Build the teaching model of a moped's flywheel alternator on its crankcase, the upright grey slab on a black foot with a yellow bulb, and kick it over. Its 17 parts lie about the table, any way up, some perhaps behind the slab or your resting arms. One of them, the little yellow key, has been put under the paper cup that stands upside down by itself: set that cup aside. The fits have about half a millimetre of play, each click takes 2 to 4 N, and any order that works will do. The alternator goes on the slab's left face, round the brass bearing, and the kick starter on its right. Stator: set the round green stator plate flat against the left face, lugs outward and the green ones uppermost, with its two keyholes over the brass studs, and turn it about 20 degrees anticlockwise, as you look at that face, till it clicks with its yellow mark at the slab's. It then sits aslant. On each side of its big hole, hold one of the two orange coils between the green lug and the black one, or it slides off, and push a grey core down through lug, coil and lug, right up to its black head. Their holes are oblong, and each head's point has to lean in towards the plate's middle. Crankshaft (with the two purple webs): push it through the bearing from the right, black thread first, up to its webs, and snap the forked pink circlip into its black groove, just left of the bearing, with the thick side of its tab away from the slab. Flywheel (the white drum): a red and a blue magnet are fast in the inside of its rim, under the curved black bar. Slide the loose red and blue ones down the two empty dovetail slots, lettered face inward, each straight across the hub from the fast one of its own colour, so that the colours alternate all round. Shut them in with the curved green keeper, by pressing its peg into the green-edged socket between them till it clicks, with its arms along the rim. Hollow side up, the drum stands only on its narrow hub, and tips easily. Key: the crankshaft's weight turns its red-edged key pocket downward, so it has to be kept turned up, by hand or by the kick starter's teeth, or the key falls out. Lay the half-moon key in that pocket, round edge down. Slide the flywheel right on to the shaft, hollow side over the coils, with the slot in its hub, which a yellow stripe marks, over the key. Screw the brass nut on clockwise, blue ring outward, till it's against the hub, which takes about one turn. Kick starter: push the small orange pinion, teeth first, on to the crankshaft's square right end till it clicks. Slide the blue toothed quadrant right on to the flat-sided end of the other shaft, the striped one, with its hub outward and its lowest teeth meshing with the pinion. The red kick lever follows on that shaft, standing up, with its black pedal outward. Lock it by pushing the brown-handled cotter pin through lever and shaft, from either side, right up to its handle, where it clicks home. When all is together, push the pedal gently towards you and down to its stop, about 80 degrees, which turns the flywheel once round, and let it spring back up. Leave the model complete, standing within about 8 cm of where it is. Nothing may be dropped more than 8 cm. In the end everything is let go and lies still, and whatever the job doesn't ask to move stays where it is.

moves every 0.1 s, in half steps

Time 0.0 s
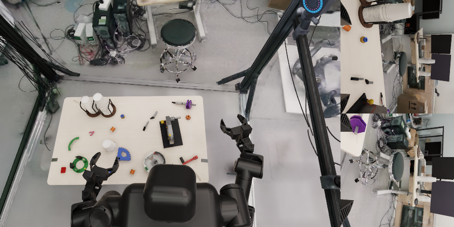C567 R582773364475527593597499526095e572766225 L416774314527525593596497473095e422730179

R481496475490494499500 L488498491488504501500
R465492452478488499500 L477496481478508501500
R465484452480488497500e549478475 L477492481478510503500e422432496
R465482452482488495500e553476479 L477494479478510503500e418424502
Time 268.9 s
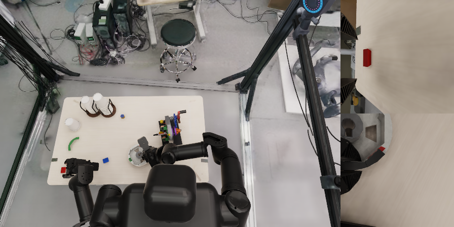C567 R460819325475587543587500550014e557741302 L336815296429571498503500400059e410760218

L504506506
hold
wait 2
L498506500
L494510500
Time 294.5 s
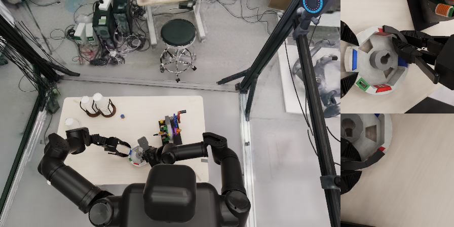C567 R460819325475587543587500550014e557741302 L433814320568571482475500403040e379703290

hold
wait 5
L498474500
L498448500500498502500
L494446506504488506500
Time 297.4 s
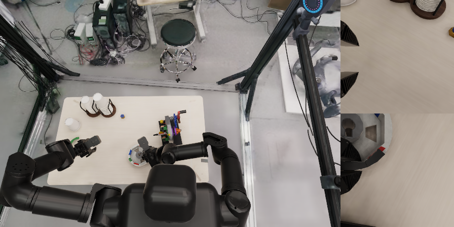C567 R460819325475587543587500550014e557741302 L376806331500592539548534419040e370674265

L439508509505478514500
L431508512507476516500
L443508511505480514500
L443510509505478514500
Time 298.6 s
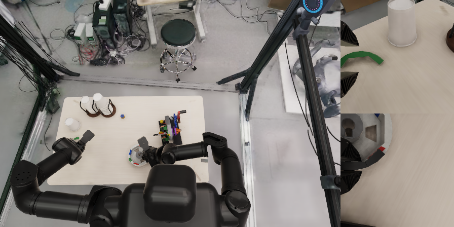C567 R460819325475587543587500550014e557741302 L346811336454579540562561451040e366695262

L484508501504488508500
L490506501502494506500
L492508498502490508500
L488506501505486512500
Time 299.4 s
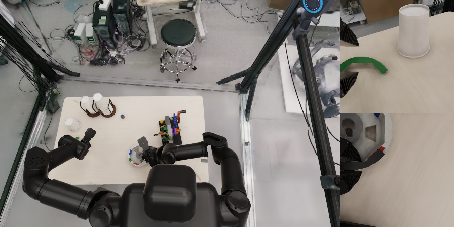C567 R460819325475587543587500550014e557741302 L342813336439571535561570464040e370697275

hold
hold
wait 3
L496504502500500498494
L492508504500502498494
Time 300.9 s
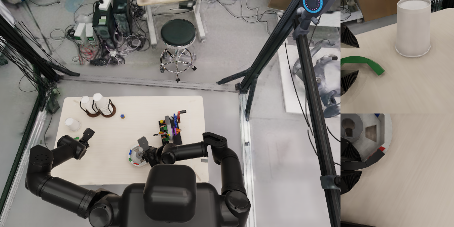C567 R460819325475587543587500550014e557741302 L339817339441572536562570463034e371699277

L492510504502500500500
L494510504
L492512504
L494510504
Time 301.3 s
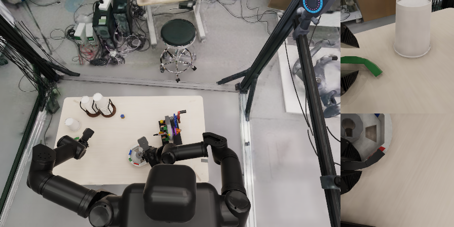C567 R460819325475587543587500550014e557741302 L337819340441571537562570464034e372700279

L494508500
L498504500498500500466
L500502500500500500466
L500500500500500500475
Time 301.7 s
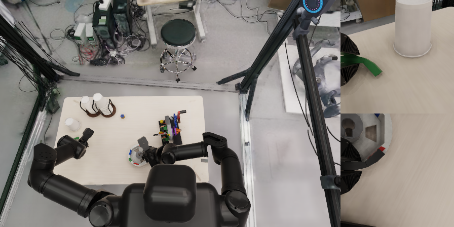C567 R460819325475587543587500550014e557741302 L337820340441571537562570464012e372700280

L500500498500500498489
L500500498500500498489
L498500498500500500489
hold
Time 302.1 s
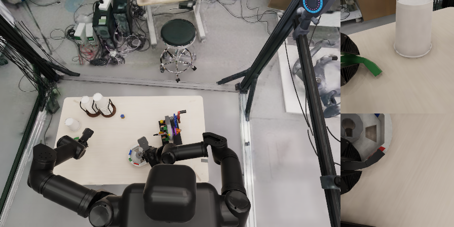C567 R460819325475587543587500550014e557741302 L337820340441572537562570464012e372700279

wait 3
L504484498500498496490
L508464496500494492490
L522452495503488484490
L536448496505482478490
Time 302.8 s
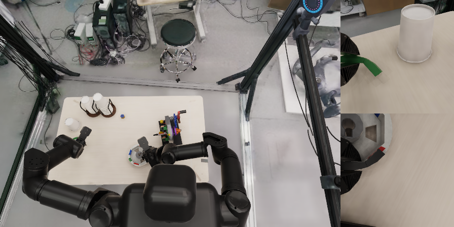C567 R460819325475587543587500550014e557741302 L339814338444576533569565468012e369697272

L553454491505480476490
L563460491507480476490
L554470493505486480490
L556474493503488484490
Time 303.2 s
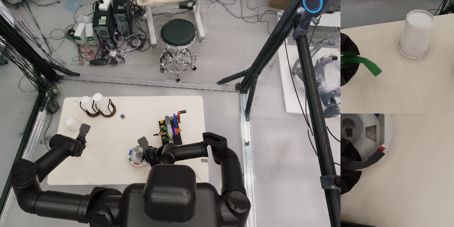C567 R460819325475587543587500550014e557741302 L350807334452583529581555479012e366697262

L565476488503486484490
L569478486503486482490
L569480486503486484490
L571480486503486486490
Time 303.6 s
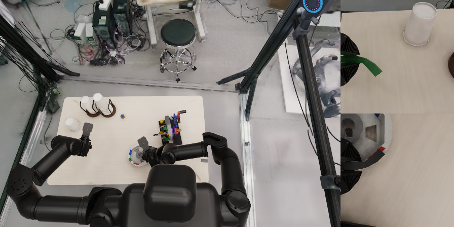C567 R460819325475587543587500550014e557741302 L363803331458587524588546489012e365699258

L573484484501488486490
L544490492503494490490
L542490492503494490490
L559490483501488488490
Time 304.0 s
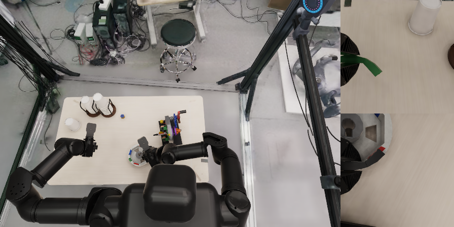C567 R460819325475587543587500550014e557741302 L374801327463590522592539496012e365700256

L573488482501488488490
L543492490500494492490
L545496488498494492490
L559494483499488490490
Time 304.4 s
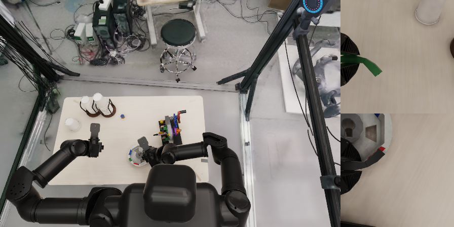C567 R460819325475587543587500550014e557741302 L385799325468593519595533503012e365700256

L573492478499488488490
L545498484498494492490
L545498486498494492490
L559496481499488490490
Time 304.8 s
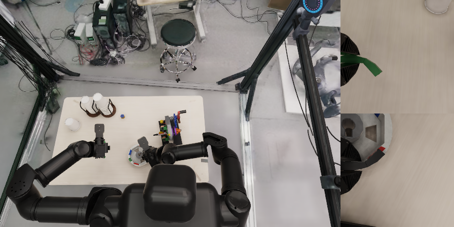C567 R460819325475587543587500550014e557741302 L396798322472595516596526510012e365699257

L573496476499488488490
L545500482498494494490
L543500482496492494490
L559500479497486490490
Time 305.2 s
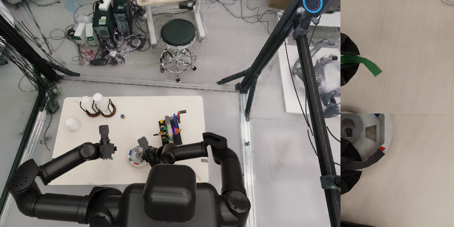C567 R460819325475587543587500550014e557741302 L406798318477596513596520518012e365697261

L573500476497486488490e507496524
L545500482498494492490e503502512
L545502482497492490490
L559502481497484488490
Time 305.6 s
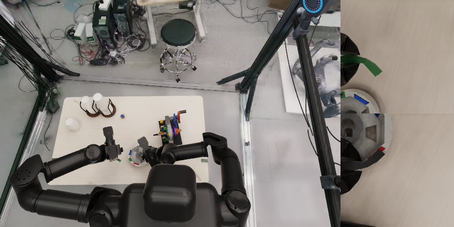C567 R460819325475587543587500550014e557741302 L417798315483598510595514527012e367695266

L567502480497484488490
L563506477493482486490
L555508481493482486490
L545506486495484488490
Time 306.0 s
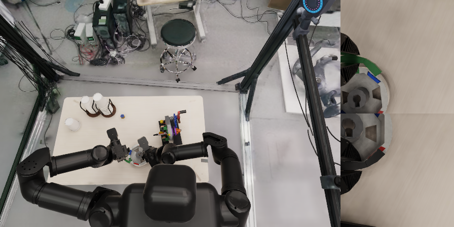C567 R460819325475587543587500550014e557741302 L429799311492600504592506539012e369694273

L527504489496490492490
L520508493496490494490
L520512493496486492490
L520512493496488492490
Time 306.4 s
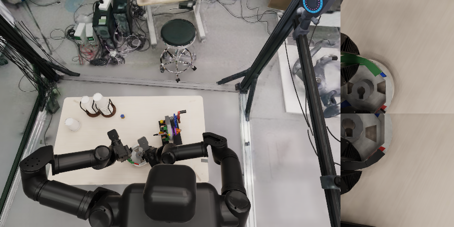C567 R460819325475587543587500550014e557741302 L433801309497600501588502547012e370694275

L512508495496492494490
L508508498
L504512502
L502514500500498498490
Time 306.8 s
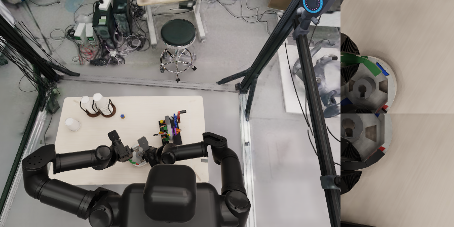C567 R460819325475587543587500550014e557741302 L435803309499600499587501549012e371695277

L502516500
L502514500
L500506498
L500502500
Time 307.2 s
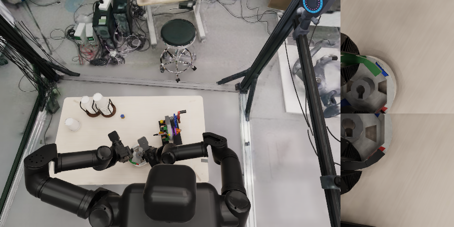C567 R460819325475587543587500550014e557741302 L435805309500600499587501550012e371695278

hold
hold
L502506502498500498490
L502512502496500496490
L500508502
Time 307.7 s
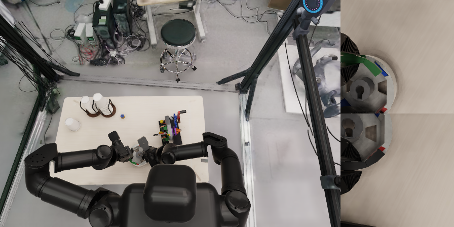C567 R460819325475587543587500550014e557741302 L435807309501600498587500550012e372696278

L498504502
L500504500
L502504500
L502504500
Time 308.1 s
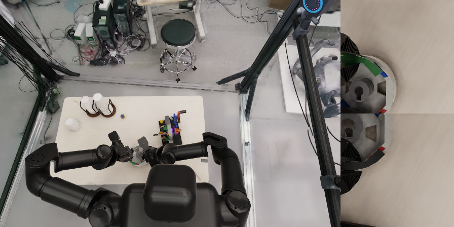C567 R460819325475587543587500550014e557741302 L435807309501600498587500550012e372696279

L500504502
L500506500
L500506500
L500506500
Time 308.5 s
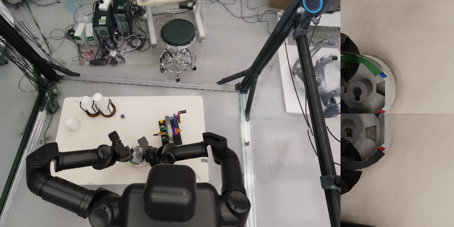C567 R460819325475587543587500550014e557741302 L435809309501600498587500550012e372696279

L502504500
L502504500
L502506500
L502508500
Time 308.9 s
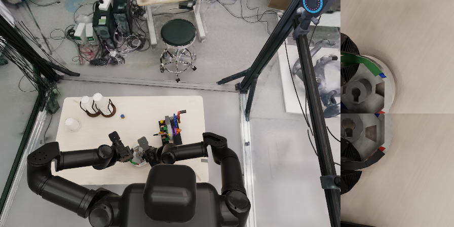C567 R460819325475587543587500550014e557741302 L435810309501600498587500550012e373696280

L502510500
L500512500e500512500
L500514500e502512502
L502516500
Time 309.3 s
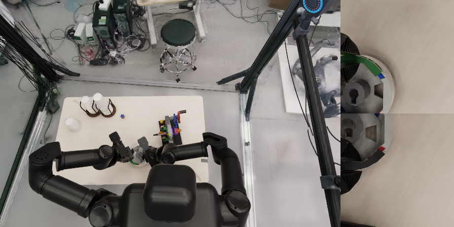C567 R460819325475587543587500550014e557741302 L435812309501600498587500550012e373698281

L500500500
L500500500
hold
hold
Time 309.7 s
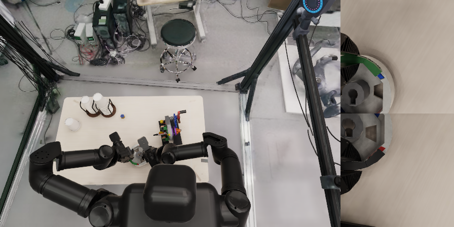C567 R460819325475587543587500550014e557741302 L435812309501600498587500550012e373698281

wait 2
L500504500500502502490
L500510500
L500510500
L500500500
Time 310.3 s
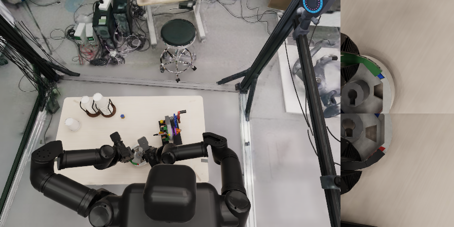C567 R461819325475587543587500550014e557741302 L435813309500600498587501549012e374698282

hold
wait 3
L500500500500500500516
L500500500500500500516
L500500500500500500514
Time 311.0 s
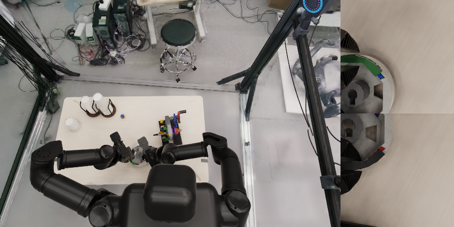C567 R461819325475587543587500550014e557741302 L435813309500600498587501549023e374698282

L500498500500500500506
hold
hold
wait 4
L500486500
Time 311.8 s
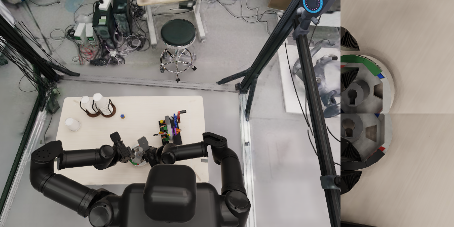C567 R461819325475587543587500550014e557741302 L435812309500600498587501549026e373698281

L500470500
L502458502502502494500
L502454504505502490500
L498462504507504480538
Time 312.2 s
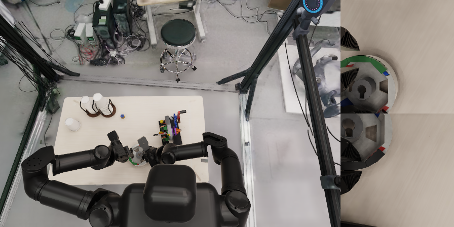C567 R461819325475587543587500550014e557741302 L435805309506600499588496547030e369697272

Re503512490 L496470504512506471538
Re503512490 L488478503512504467529
L486480505512504465512
L482480507514504465500
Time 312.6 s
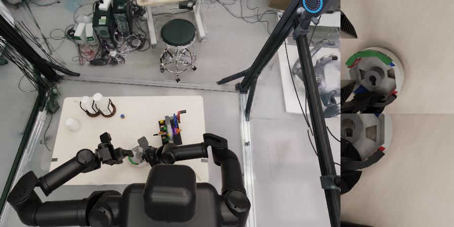C567 R460819325475587543587501550014e557742301 L434800308530595506586470541064e364705249

L477478509514504465500
L474480507512506465500
L469482508512506467500
L468484506512504467500
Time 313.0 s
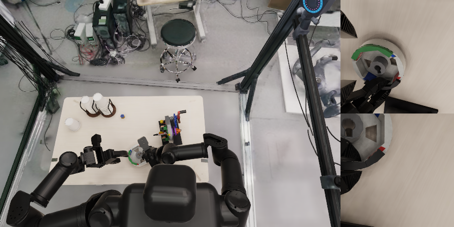C567 R460819325475587543587501550014e557742301 L431795308555583511577445532064e366711236

R500498500e502510492 L470484504512504467500
R500490500e506508492 L470486504512504467500
R500482500500500502490 L472488504512506467500
R498472500497502512490 L474492503512506467500
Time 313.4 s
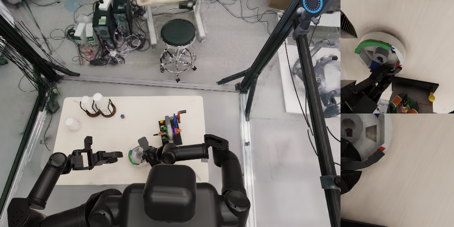C567 R461817325474587543587501550014e559743300 L426792308575565515561424523064e366714235

R496466500493506520490 L476494503512506467500
R498466500488510527490 L480498501512506465500
R498468496484510533490 L482502501510506466500
R504472494484510535490 L486506501510506468500
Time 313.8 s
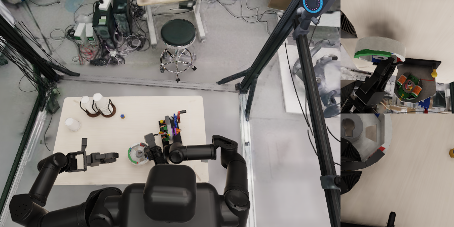C567 R462812325461584537587522543014e569744297 L423791308589542516540409513064e366715240

R504472494484512535490 L490508501510506472500
R507474490484512537490 L494510498505504482500e500498534
R509474490484510537490 L496508500503502490500e503508520
R515480489484510535490 L496504502
